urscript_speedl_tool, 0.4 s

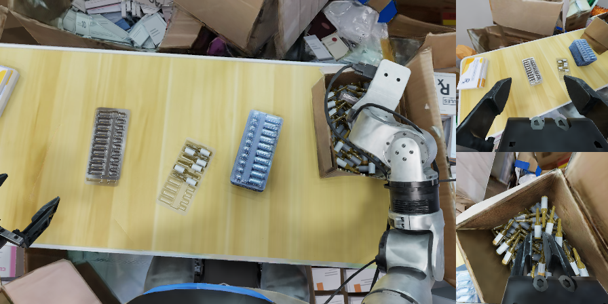R 242 663 231, 22 83 51, 91 1 -41, 14. L -281 545 65, 35 58 73, 91 -4 -41, 81. Camera 753, 0 98 22, 100 0 0

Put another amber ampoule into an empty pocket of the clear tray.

speedl(in_tool([-0.001, -0.001, 0.008, 0.00, 0.00, 0.00]), a=5) # right
rq_move(214) # right
speedl(in_tool([0.000, 0.000, 0.000, 0.00, 0.00, 0.00]), a=5) # left
rq_move(0) # left
